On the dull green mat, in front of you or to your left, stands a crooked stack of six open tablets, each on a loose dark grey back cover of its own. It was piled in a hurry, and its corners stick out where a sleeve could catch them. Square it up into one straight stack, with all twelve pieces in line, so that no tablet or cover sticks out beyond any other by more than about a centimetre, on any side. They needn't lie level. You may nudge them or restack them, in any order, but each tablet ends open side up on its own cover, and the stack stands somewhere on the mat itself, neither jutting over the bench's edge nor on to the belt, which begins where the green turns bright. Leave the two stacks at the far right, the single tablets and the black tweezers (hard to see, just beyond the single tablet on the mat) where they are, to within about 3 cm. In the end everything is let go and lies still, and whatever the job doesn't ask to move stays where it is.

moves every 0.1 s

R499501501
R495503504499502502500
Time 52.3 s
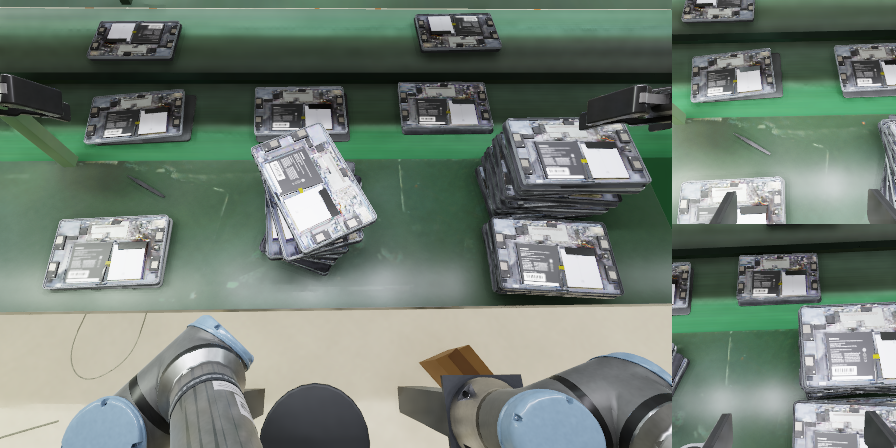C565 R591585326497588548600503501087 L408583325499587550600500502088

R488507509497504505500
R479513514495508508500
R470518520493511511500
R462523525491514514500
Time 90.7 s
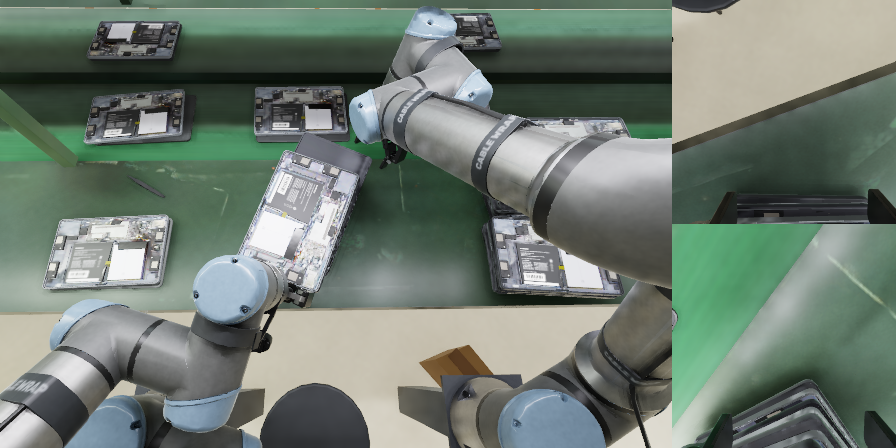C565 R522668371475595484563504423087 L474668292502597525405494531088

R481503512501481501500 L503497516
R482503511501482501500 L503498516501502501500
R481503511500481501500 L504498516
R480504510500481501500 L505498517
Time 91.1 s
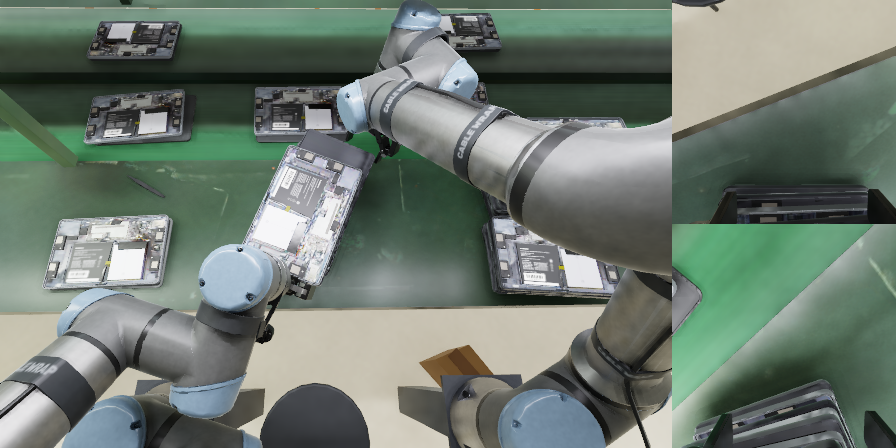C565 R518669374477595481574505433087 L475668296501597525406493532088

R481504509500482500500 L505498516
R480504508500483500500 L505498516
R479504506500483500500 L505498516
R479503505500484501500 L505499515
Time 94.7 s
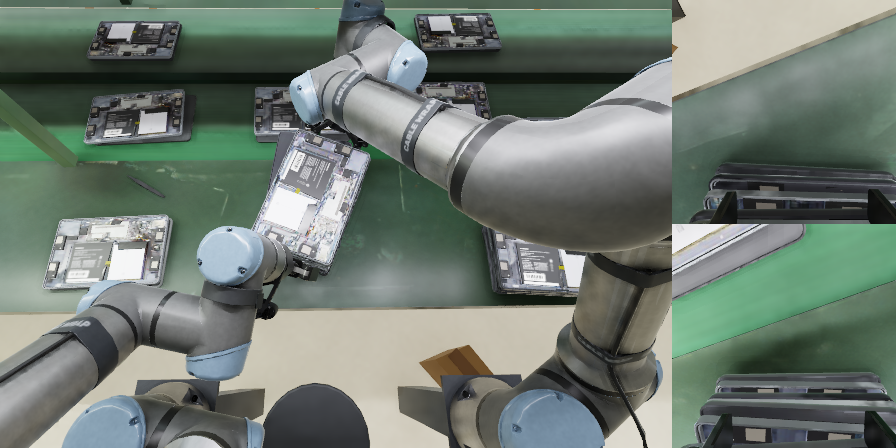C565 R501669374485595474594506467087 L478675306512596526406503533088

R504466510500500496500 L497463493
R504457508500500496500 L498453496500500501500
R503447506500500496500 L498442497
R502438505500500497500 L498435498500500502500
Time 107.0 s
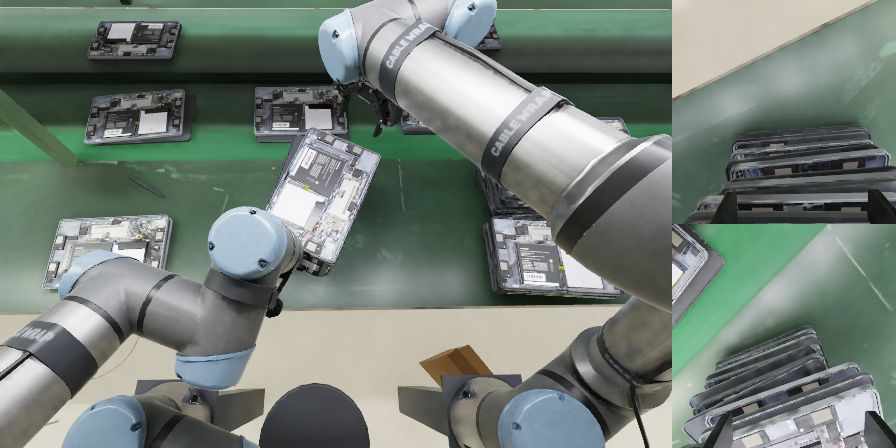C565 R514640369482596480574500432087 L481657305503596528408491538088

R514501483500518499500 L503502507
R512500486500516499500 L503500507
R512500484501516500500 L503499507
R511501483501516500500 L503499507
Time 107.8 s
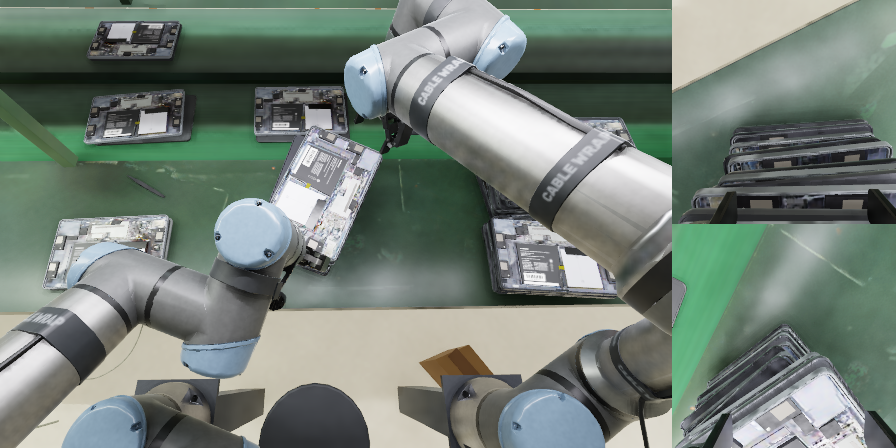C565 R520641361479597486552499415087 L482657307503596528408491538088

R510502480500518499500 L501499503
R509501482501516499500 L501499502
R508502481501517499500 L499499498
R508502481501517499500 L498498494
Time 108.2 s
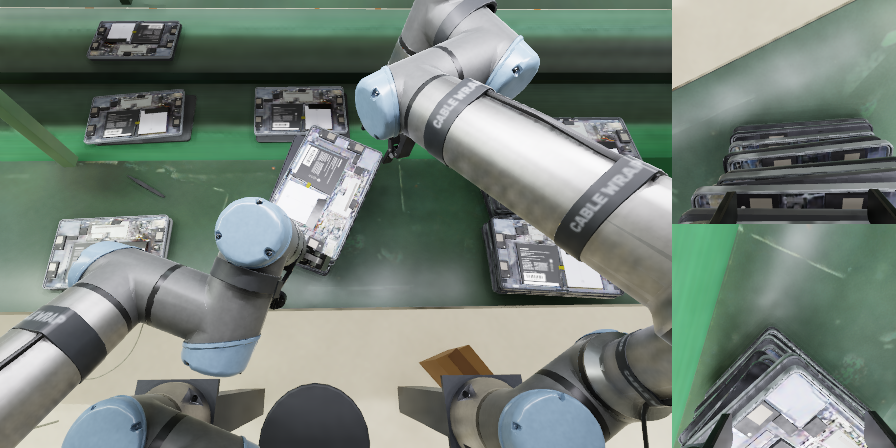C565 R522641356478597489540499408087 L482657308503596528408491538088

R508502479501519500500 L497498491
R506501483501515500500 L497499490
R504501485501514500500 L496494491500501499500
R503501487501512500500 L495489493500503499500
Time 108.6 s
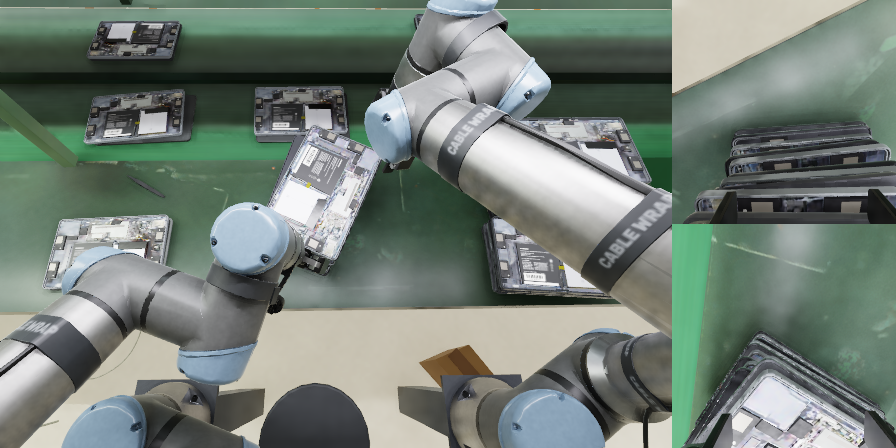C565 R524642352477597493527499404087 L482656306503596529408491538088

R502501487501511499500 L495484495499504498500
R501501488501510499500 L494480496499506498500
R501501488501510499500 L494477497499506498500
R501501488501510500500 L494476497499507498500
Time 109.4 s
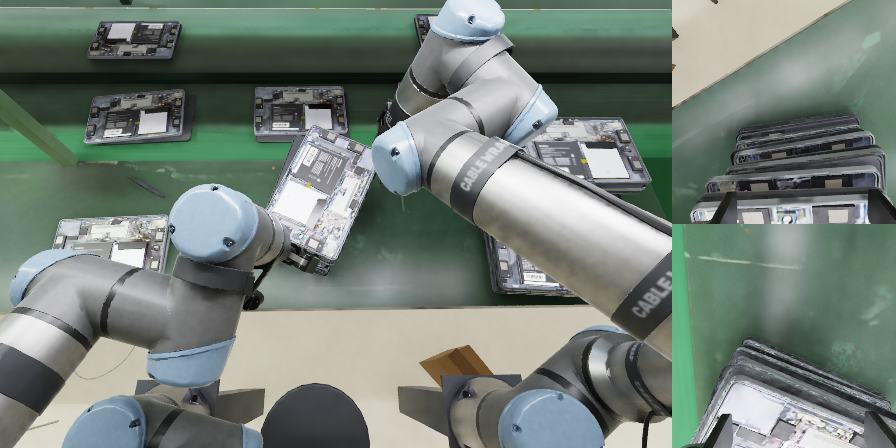C565 R524643347477597497512500401087 L479648305508596527411495546088

R500501488501510499500 L488483509499511499500
R500501487501511499500 L487482509499511499500
R500501488502510499500 L487483509500511499500
R500502487502511499500 L487487511500512499500
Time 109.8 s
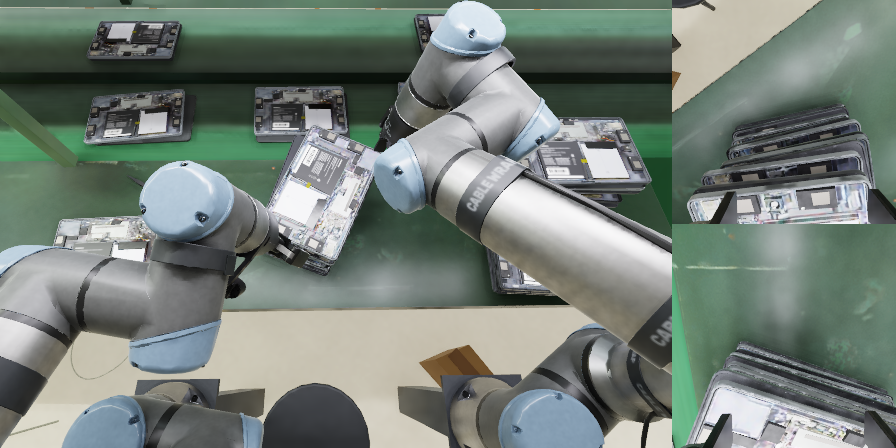C565 R524643344477597500503501400087 L476643307512596525417496555088

R500502485502512499500 L487490514500513499500
R500502484502513499500 L487493516499514499500
R500503482502514499500 L486495518499515499500
R500502486502511500500 L489497515499512499500
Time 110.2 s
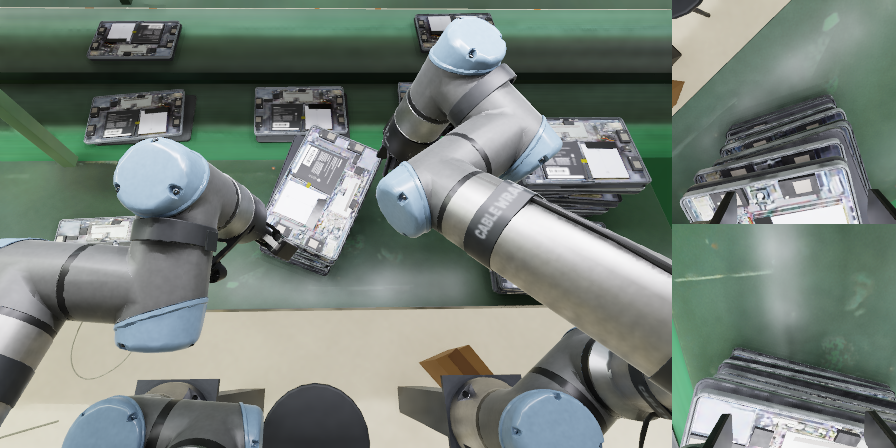C565 R524644340479598504492502400087 L473641311515596523423497564088

R499502485502512500500 L489498516499513499500
R499502485502512499500 L490498517499513499500
R498502484502513499500 L490498518499514499500
R498502483502513499500 L489498520499514499500
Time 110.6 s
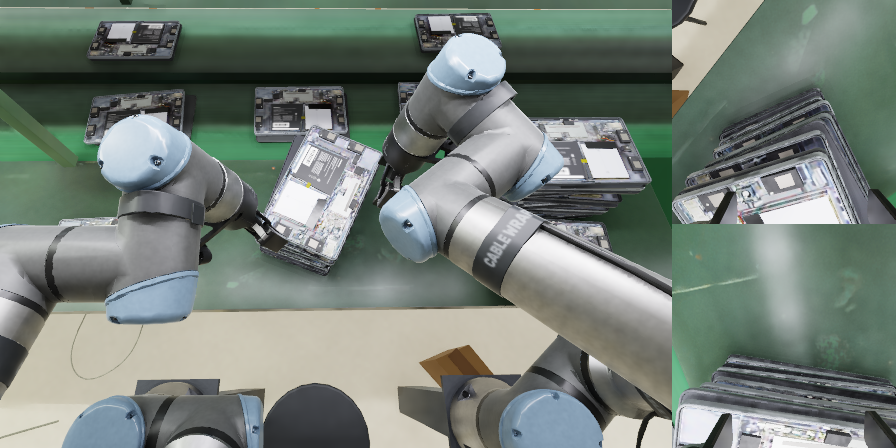C565 R524645336480598507482504402087 L470641315518596521431498572088

R498502486502511499500 L491499517499512499500
R498502485503512499500 L491499518499513499500
R497503484503512499500 L491499518499513499500
R497503483503513499500 L491499520499515499500
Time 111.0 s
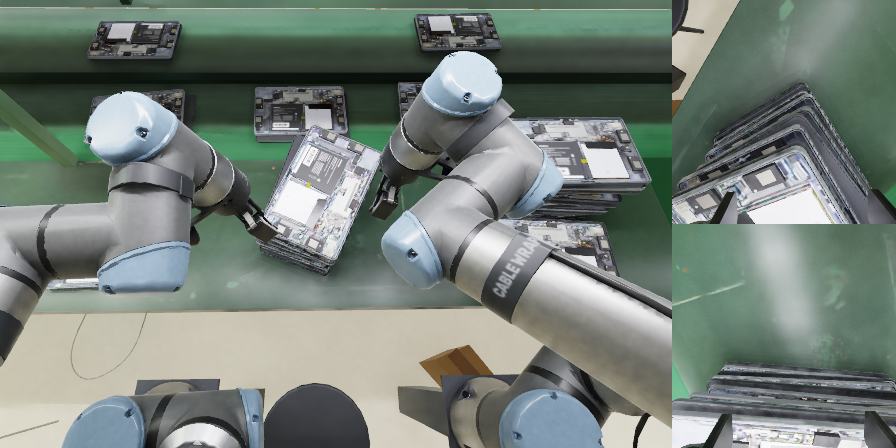C565 R523645333481598511474506404087 L468641319521596518438499578088

R497503482503514499500 L491499521499515499500
R497502486502511499500 L493499516499512499500
R498501490501508500500 L494500517499512499500
R499500494501505500500 L495500518499513500500
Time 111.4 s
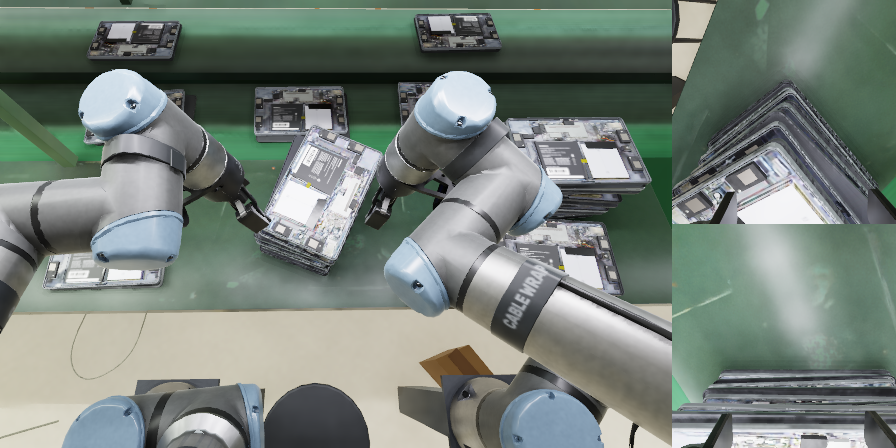C565 R523646329484598514464508407087 L466640324523596514448500586088

R500500497 L495500520500514500500
L496500518500513500500
L497500519500513500500
L497500520500514500500
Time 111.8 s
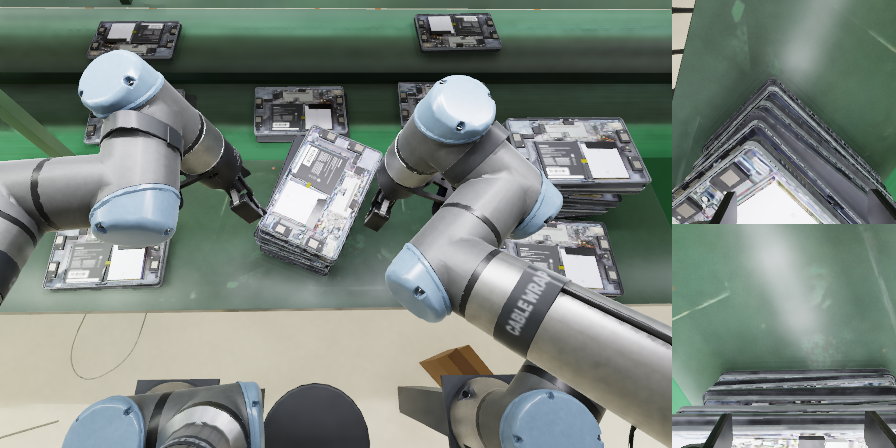C565 R523646329484598515462508408087 L465640328525596512458500591088

L497500521499515500500
L497500518499513500500
L498500519499513500500
L498500520500514500500
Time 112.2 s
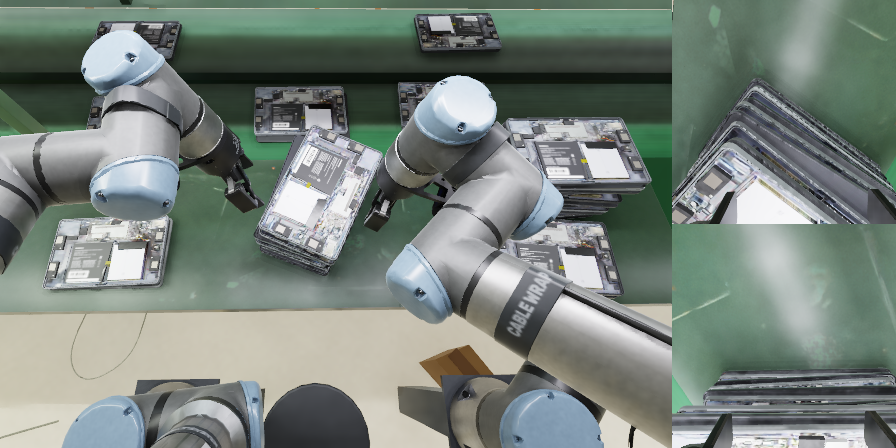C565 R523646328484597515462508408087 L464640333526596509468500595088

L498500521500515500500
L498500518500512500500
L499500519500513500500
L499500520500513500500
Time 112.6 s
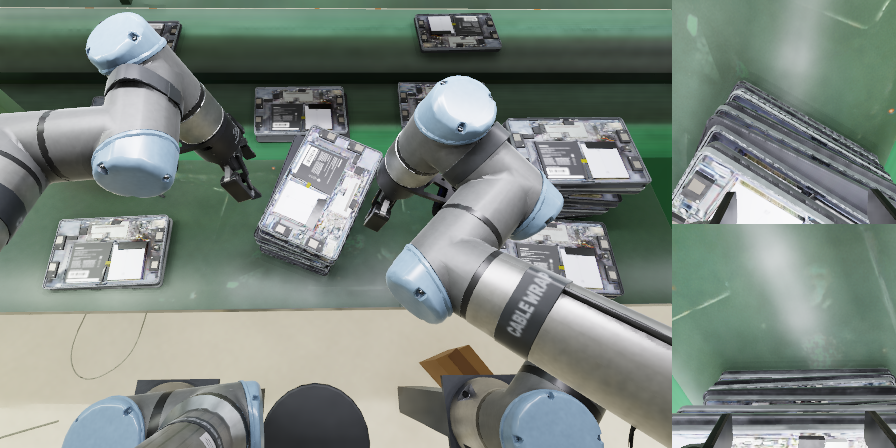C565 R523646328484597515462508408087 L464640338526596505480500598088

L499500521500515500500
L500500517500512500500
L501501517500513500500
L502502518501514500500
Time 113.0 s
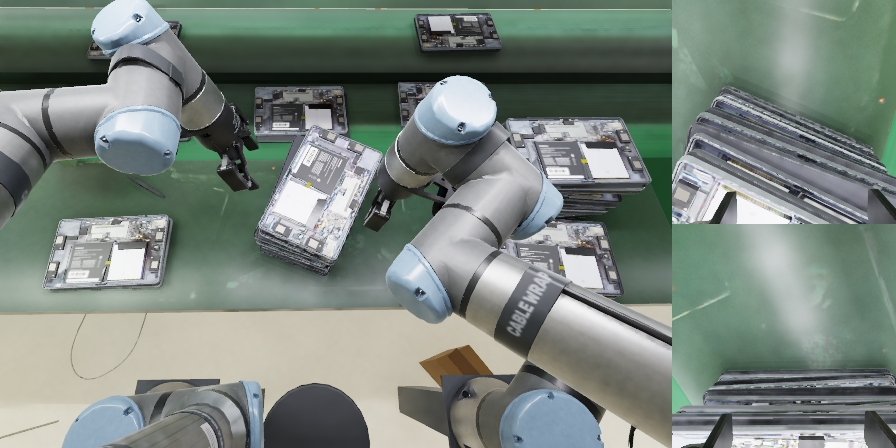C565 R523646328484597515462508408087 L464640343527596503491500600088

L503502519501515500500
L503502520501515500500
L503502520501515500500
L503503519501514500500
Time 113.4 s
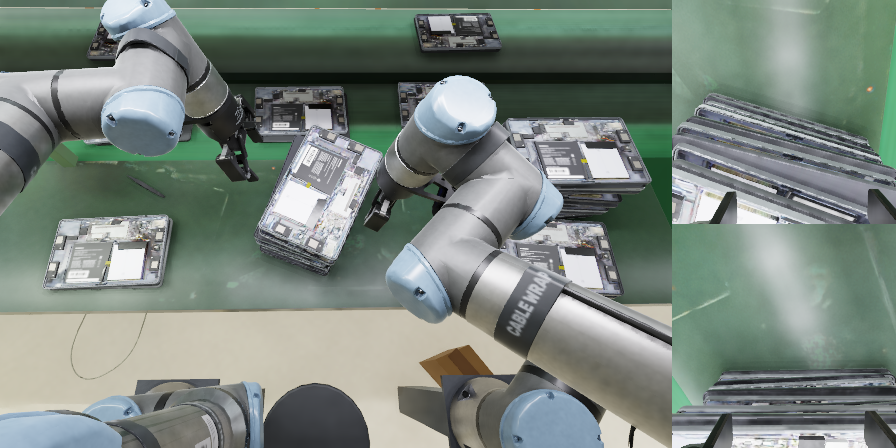C565 R523646329484597515462508408087 L464641347527596500503499600088

L503503517501513500500
L503503516501512500500
L503503514502511500500
L503502513501510500500
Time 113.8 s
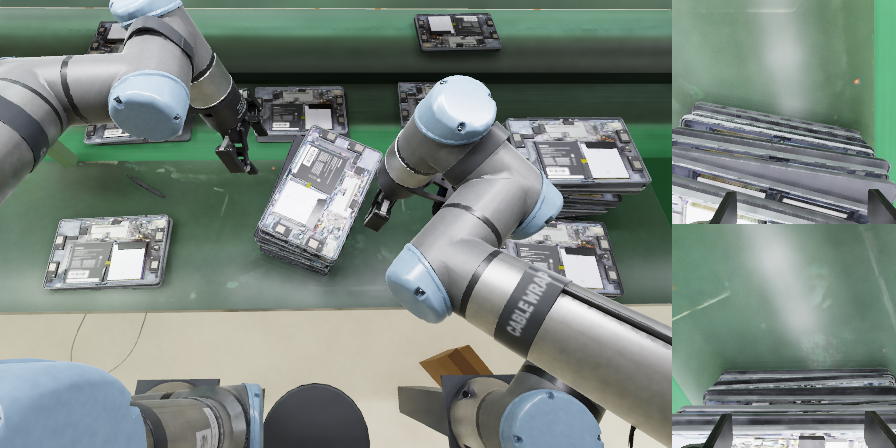C565 R523646329484598515462508408087 L465641351527596499512498599088

L502502511501509500500
L502502510501508500500
L502502509501507500500
L502502508501506500500
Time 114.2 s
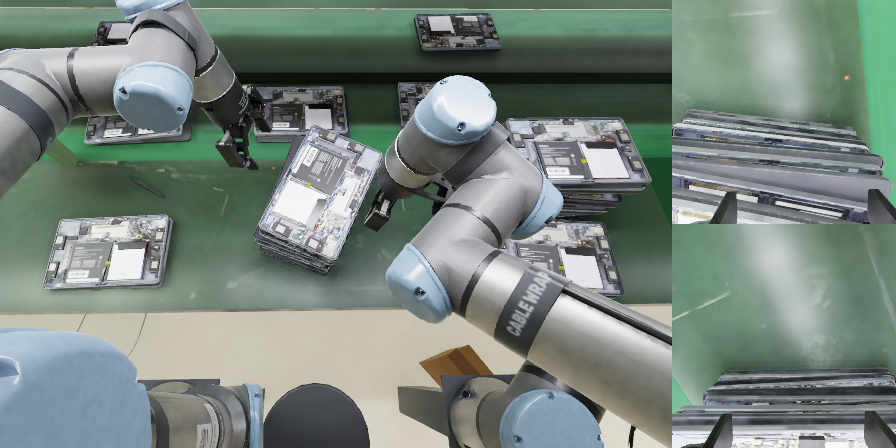C565 R523646329484598515462508408087 L465642354527596498519497598088

L502502507501505500500
L502502506501505500500
L502501506501505500500
L502501505501505500500
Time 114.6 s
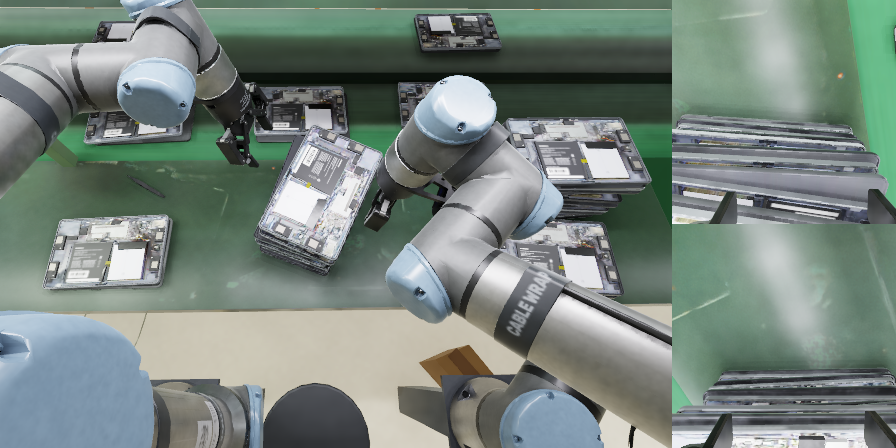C565 R523646329484598515462508408087 L466642356527596498524496597088

L501501505500504500500
L501501504500504500500
L501501504500503500500
L501501503500503500500
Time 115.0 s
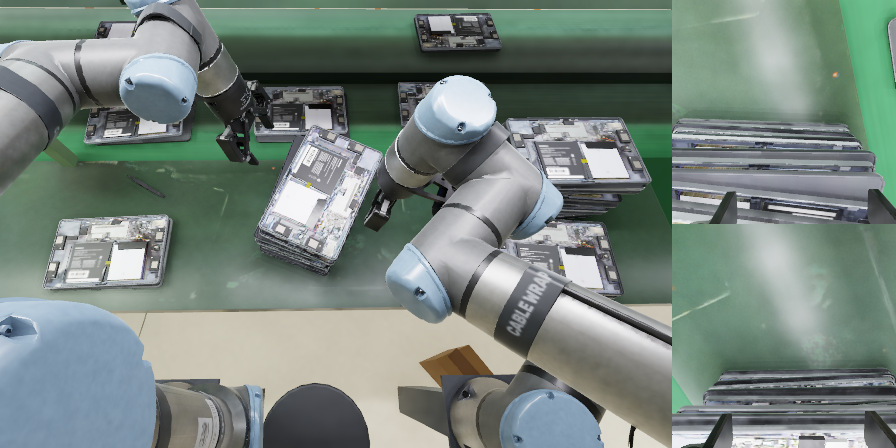C565 R523646329484598515462508408087 L466642357527596497527495596088

L501501503500503500500
L502501503500503500500
L502501503500503500500
L502501503500503500500
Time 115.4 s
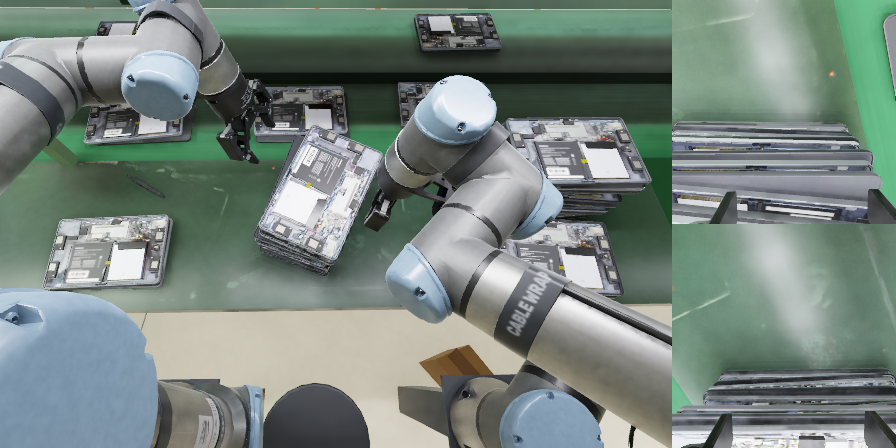C565 R523646329484598515462508408087 L466642358527596497529495596088

L501501503501503500500
L501501503501503500500
L501501503501503500500
L501501503
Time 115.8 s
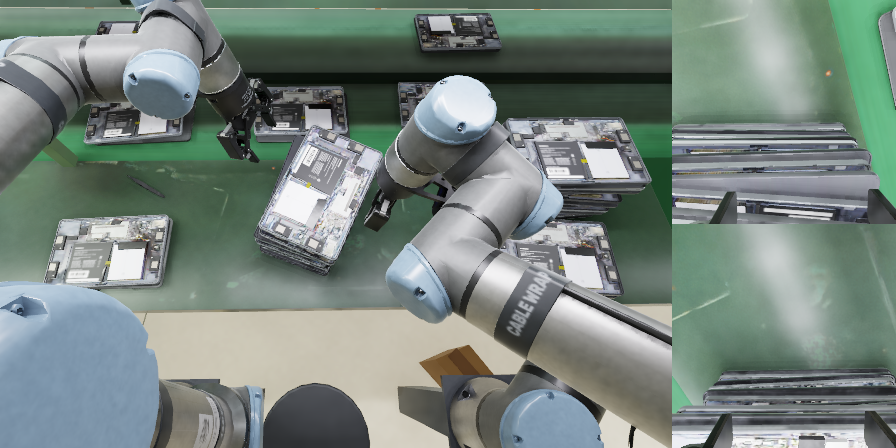C565 R523646329484597515462508408087 L466643359527596497532494595088

L501501502
hold
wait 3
R500502500 L500506499
R500504500 L500512498499500501500
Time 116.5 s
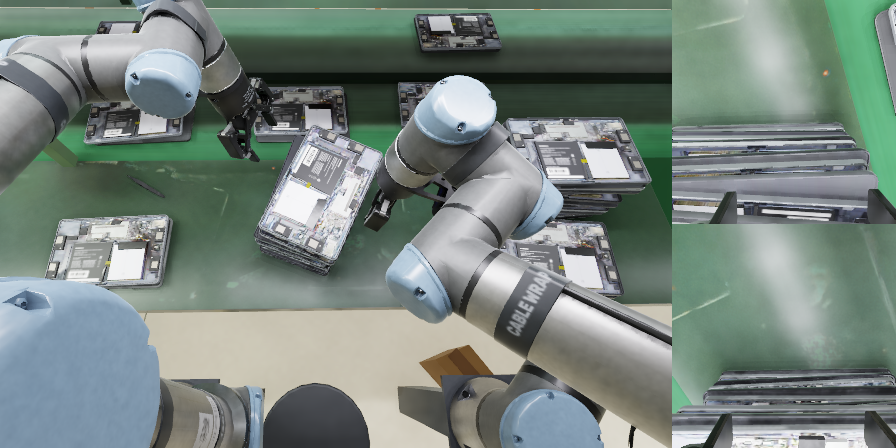C565 R523646329484597515462508408087 L466643359526596497533494594088

R500506500 L500518497
R500508500500499500500 L501522496
R500509500 L501524496
R500510500 L501525496498500500500
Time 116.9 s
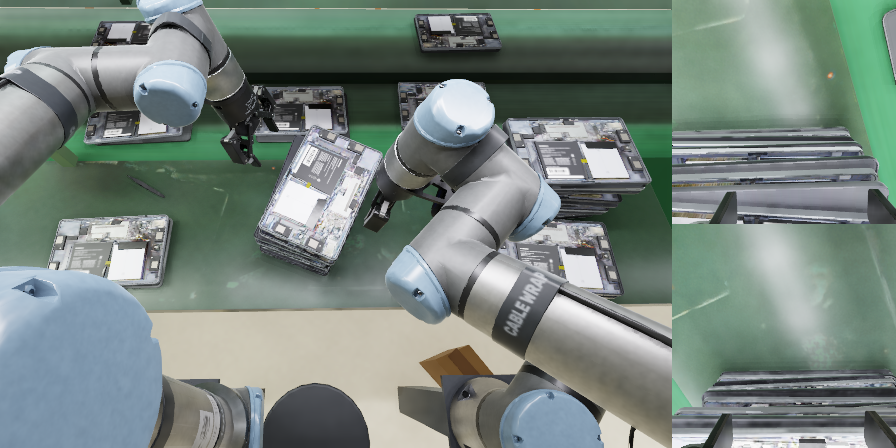C565 R522647329484597516462508408087 L467647359526597496533495594088

R500509500 L501523496
R500509500 L501523497
R500509500 L501523497
R500509499500499500500 L501524498
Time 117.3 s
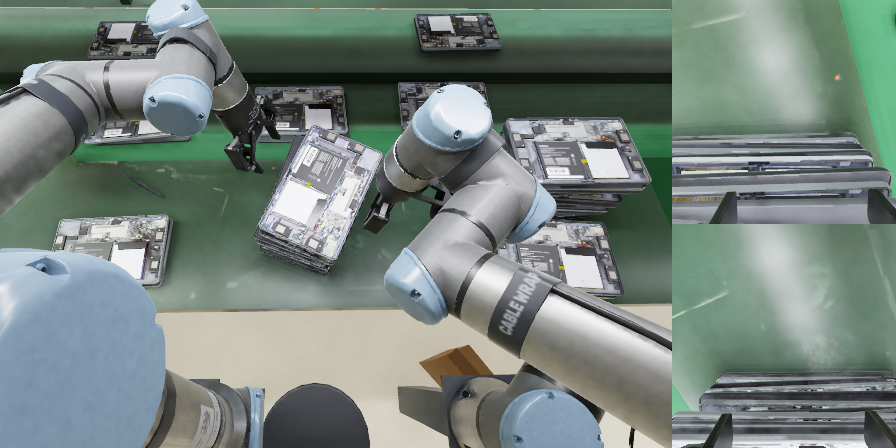C565 R522649329483597516463508408087 L467653358526596495533496594088

R500510499 L501525498
R500510499 L501525498
R500510499 L501526498
R500509500 L501524498
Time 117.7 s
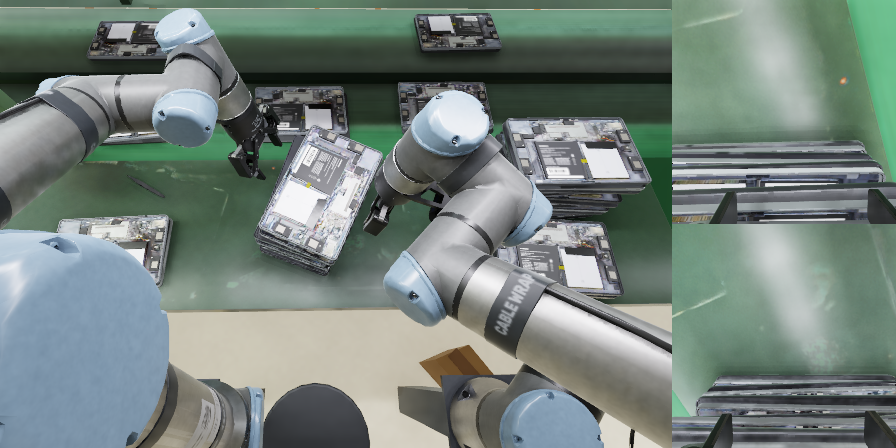C565 R522651329483597516463509407087 L467659358526596495533496594088

R500511499500499500500 L501524498
R500513499 L502524498
R500515499 L502524498
R500515499499499500500 L502523499
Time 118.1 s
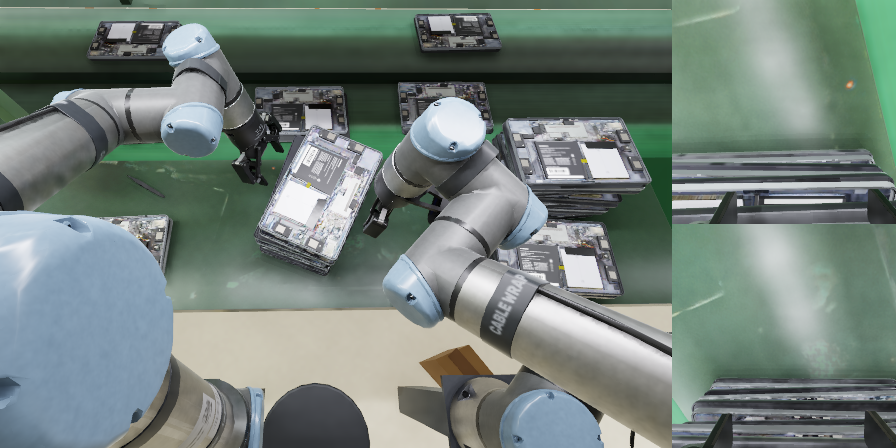C565 R522654329483597516464509407087 L467664358526596495533496594088

R500518498499498500500 L503518498
R499521498 L505514498
R500520498 L505510497
R500522498 L509506497
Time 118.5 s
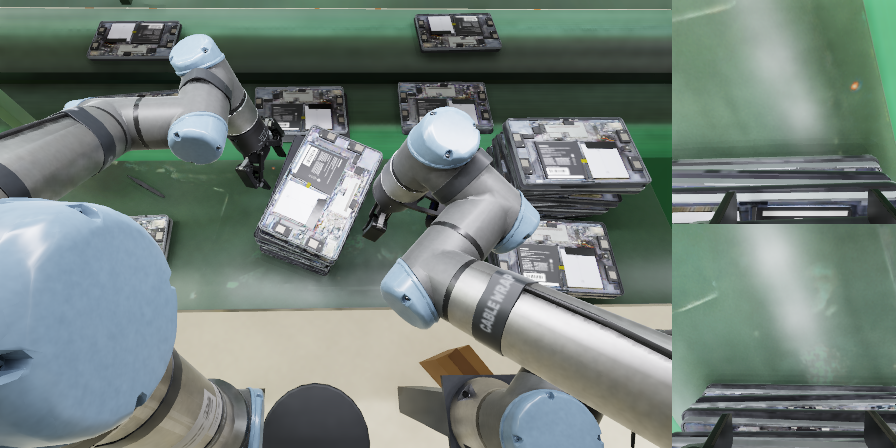C565 R522658328483597515465508407087 L468668358526596495533496594088

R500523498500498500500 L512504497
R500520498 L512502497
R499521499 L509502497
R499522499 L506501498
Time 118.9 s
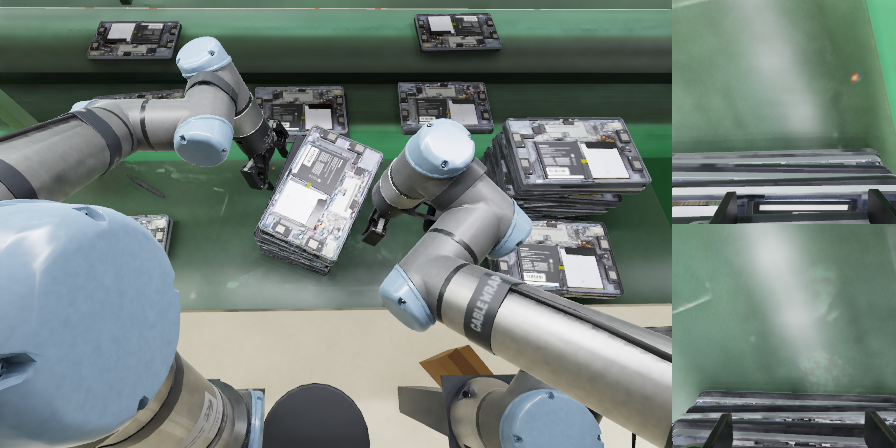C565 R522663328483597515466508406087 L471669357526597495533496594088

R499518499 L504501498
R498514500 L497501499
R497510500 L491501501
R496507501 L490495500501500500500
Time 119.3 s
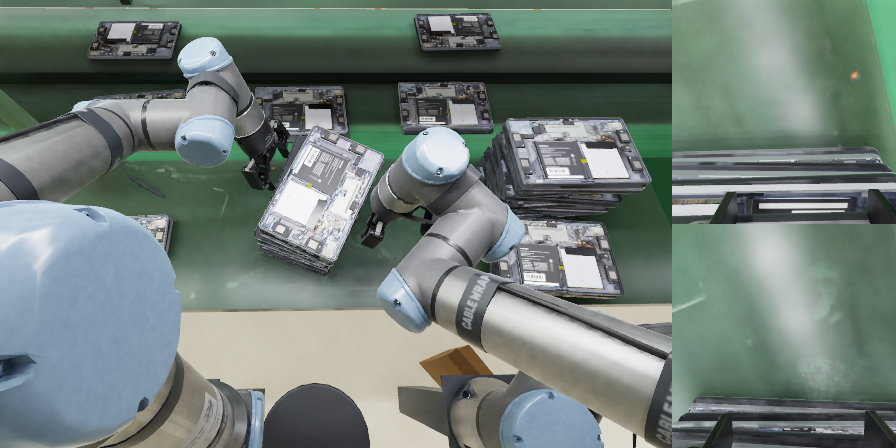C565 R522666328483597515466508406087 L471669357526596495533496594088

R495504501 L491489498
R495503501 L493483497503500499500
R494502501 L496478495504500499500
R494501502 L497480495504499499500
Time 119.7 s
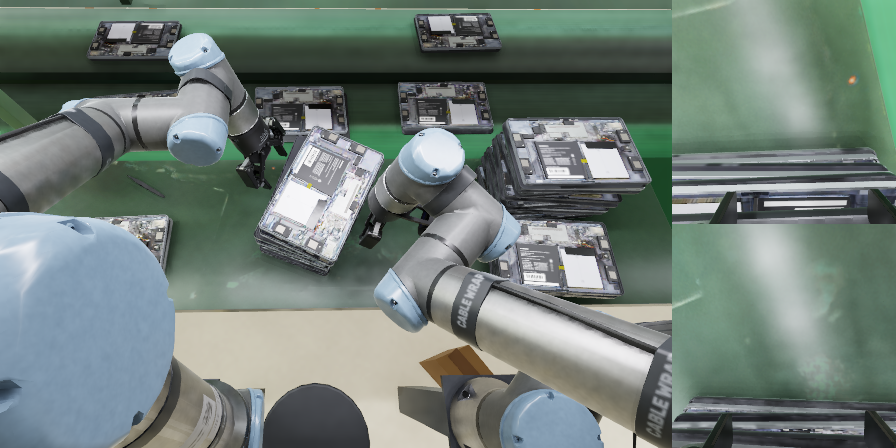C565 R521667328483597515466508406087 L469666357526597496533495594088

R492500503 L503483494503499499500
R490500504 L509487493
R488499505 L513492494
R486499505 L516495494
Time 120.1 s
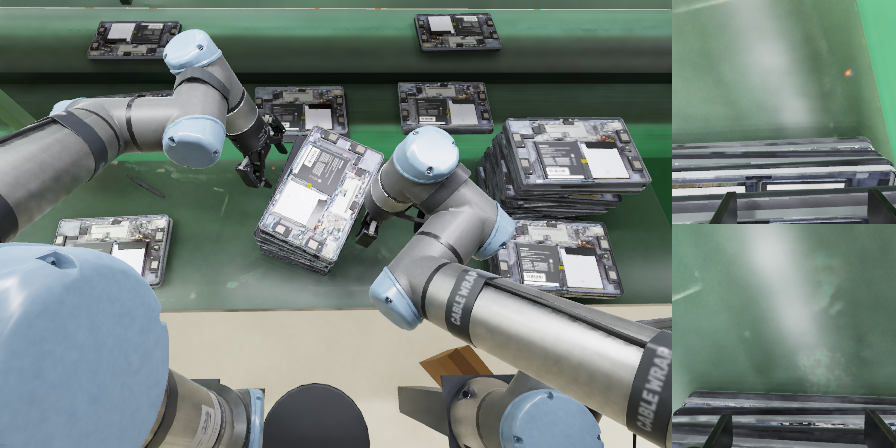C565 R519667329483597515466508406087 L470662356527596499533492594088

R486499508 L514497496
R487499509 L510498497
R487499511 L506499498
R487499512 L504499499
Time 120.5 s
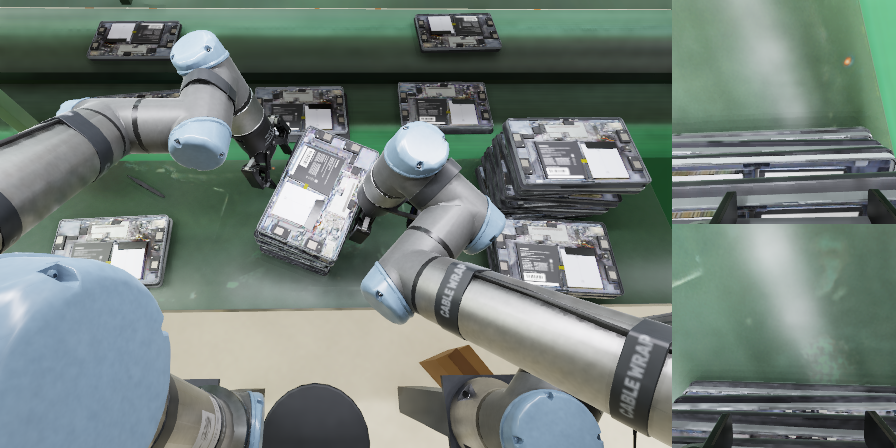C565 R516667331483597515466508406087 L473662355527596499533492594088

R488499511 L499499500
R488499510 L496499501
R488499508 L492499502
R488499507 L490499503
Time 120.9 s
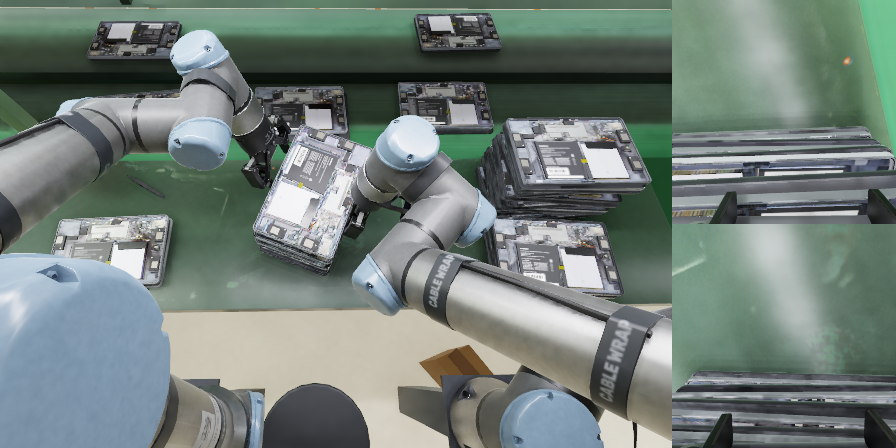C565 R513667333483597515467508406087 L472662355527596499533492594088

R489499505 L491499502
R492499503 L494499502
R500499500 L492499503
R507499497 L489499504
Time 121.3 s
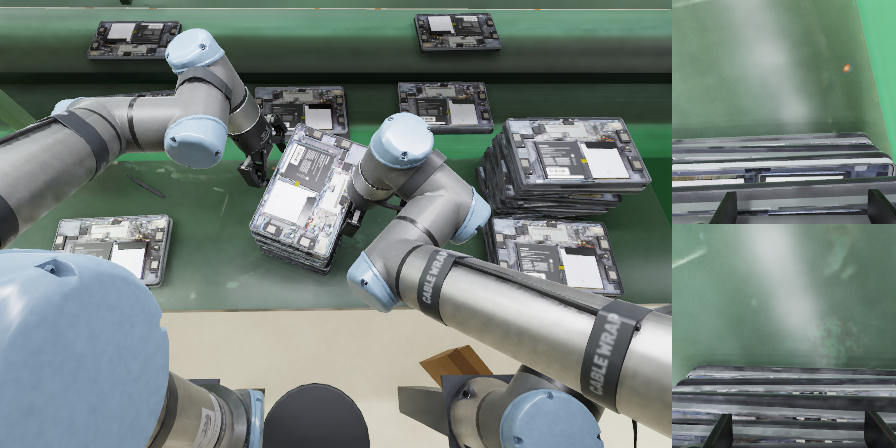C565 R512667334483597515466508406087 L471662356527596499533492594088

R512499495 L486499505
R517481492498499501500 L481481501499500501500
R519462491496499502500 L478462496497500503500
R517441490494499502500 L476442489496500504500
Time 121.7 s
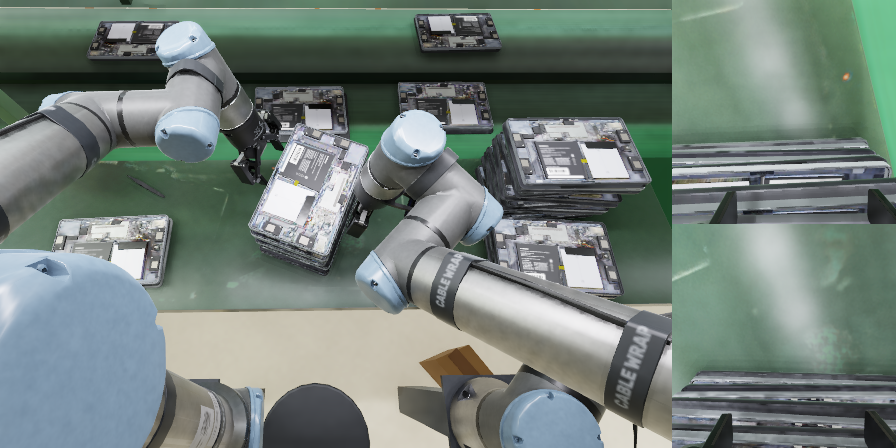C565 R515663333482597513467507406087 L467658356526597498533493594088

R515425491493500503500 L475426484495500506500
R512422491493500502500 L476426482495500506500
R511423491494500501500 L477429481496500506500
R508443493496500500500 L482448486497500504500
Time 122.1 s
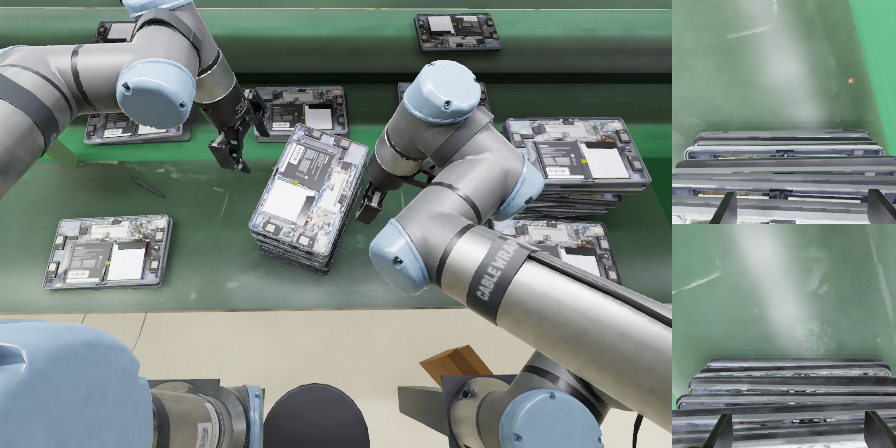C565 R518646331480598508467501406087 L462641352522597494533498594088

R506462495 L487465490498500503500
R503478497 L492480494
R502489498 L495490497
R501495499 L497495499
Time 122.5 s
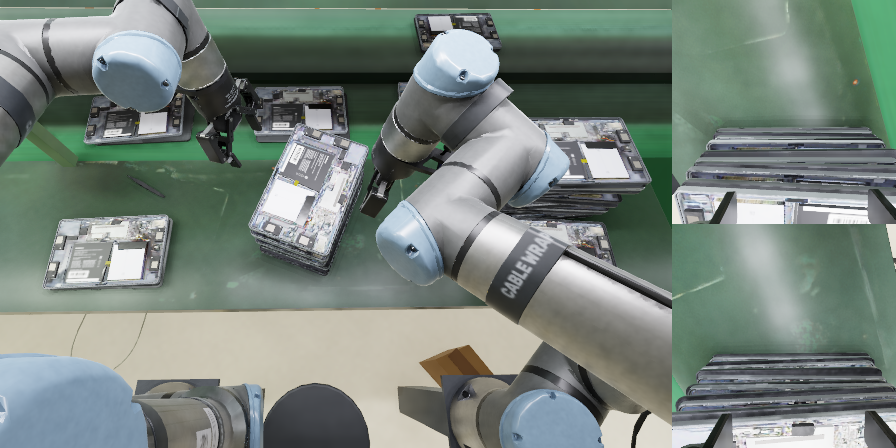C565 R519638330481598507467500406087 L460635350520598493533500594088

R500498500 L497497500
L498499500
hold
hold
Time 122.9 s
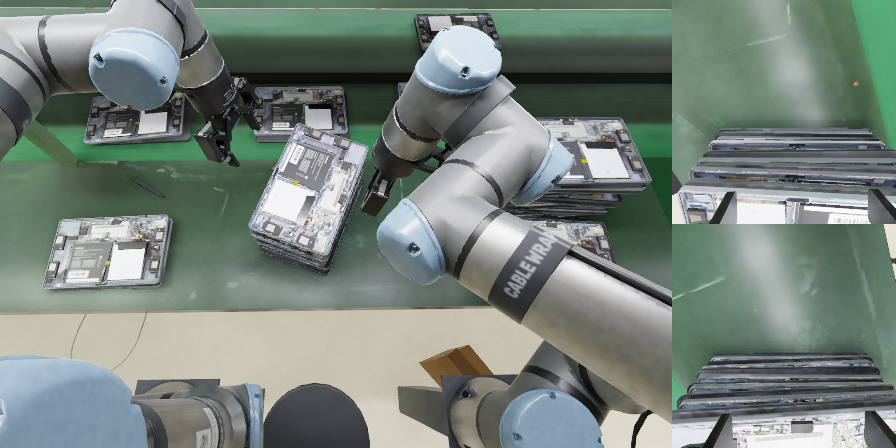C565 R519638330481598506467500406087 L460634350520598493533500594088

hold
hold
hold
hold
hold
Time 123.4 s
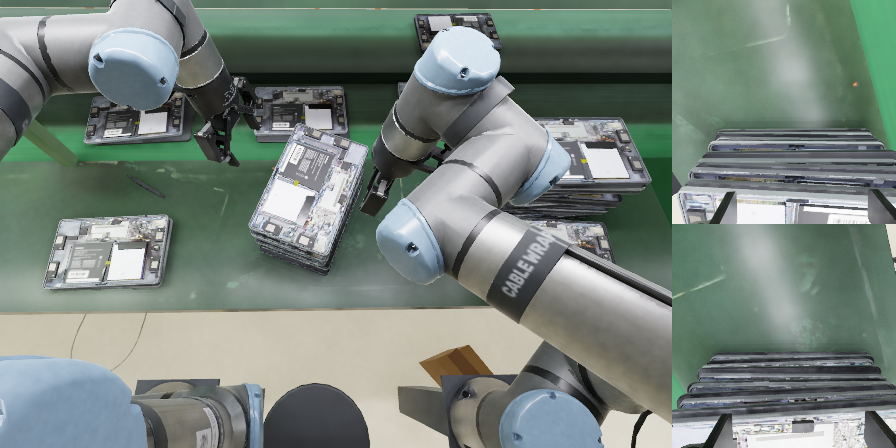C565 R519638330481598507467500406087 L459634350520598493533500594088

hold
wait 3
R500504500 L501506500
R499510500500500501500 L502511500
R498515501 L503517499500500499500
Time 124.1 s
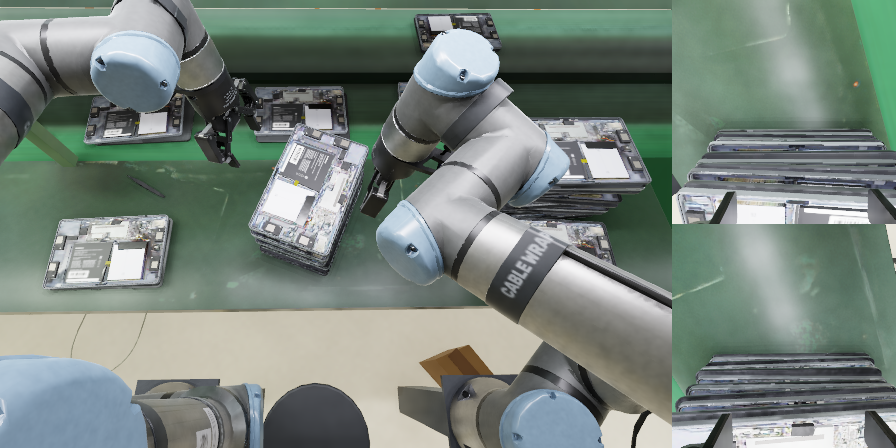C565 R519639330481598506467500406087 L460635350520598493533500594088

R497519501500500502500 L504521499
R496521501501500503500 L504523499499500498500
R496522501 L504525499
R496522501 L504525499499500497500
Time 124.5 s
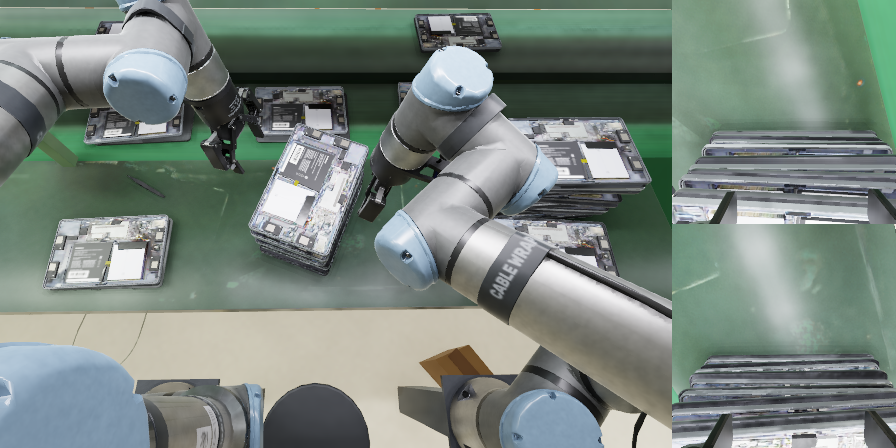C565 R518643330479598507467500406087 L461640350521598493533500594088

R496521501501500502500 L503524499
R496521501 L503524499
R496522501501500502500 L502524499499500498500
R496522501 L502524499
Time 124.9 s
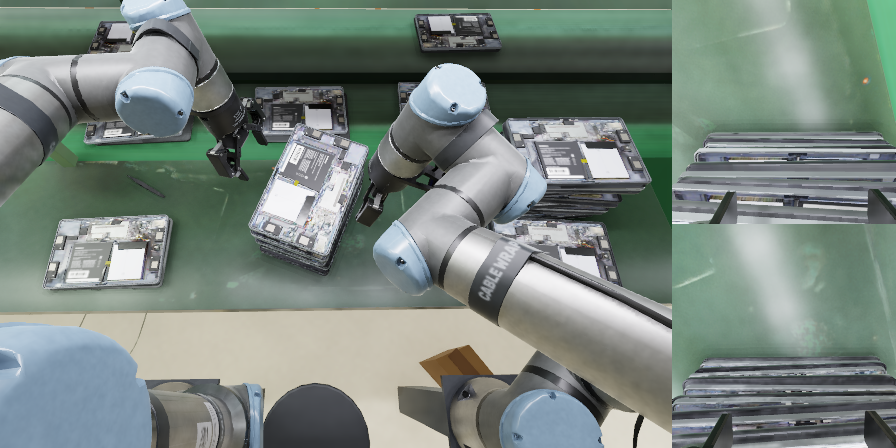C565 R518648330478597508467500406087 L462646349523597492533500594088

R496523501500500503500 L502525499499501498500
R496523501 L502525499
R496523501500500503500 L502525499499501498500
R497524501 L502525500
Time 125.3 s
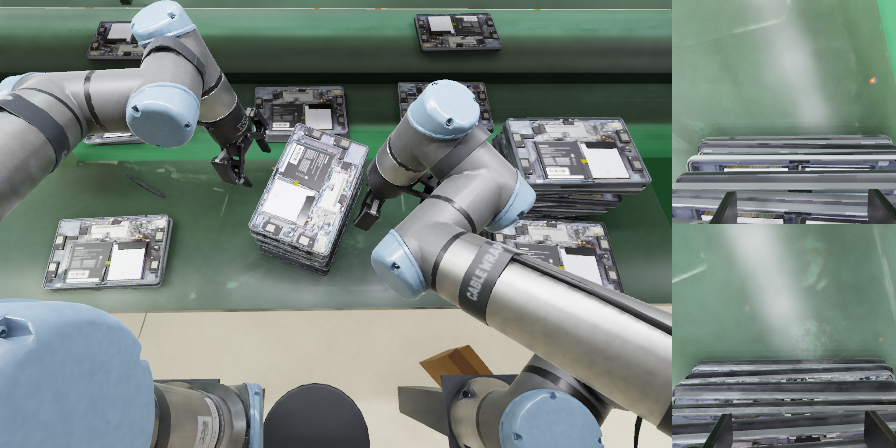C565 R517654330476597508467499406087 L462651349524597491534500594088

R497523501 L502525500499500498500
R497524501501500502500 L502525500500500498500
R497524501 L502525500500500497500
R497524501502500502500 L502525499
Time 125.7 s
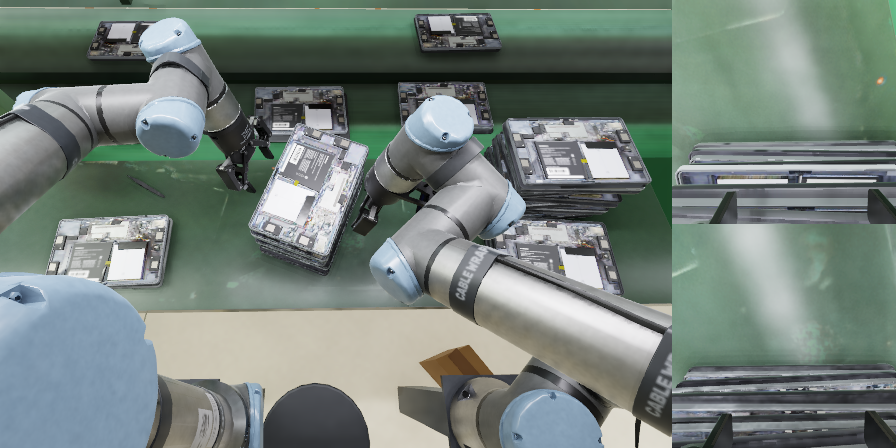C565 R516660331474596508467499406087 L463658349526596491534500594088

R497524501 L501525499
R497524501502500502500 L501526499500500497500
R497524501 L501526500
R497524501502500502500 L502526500
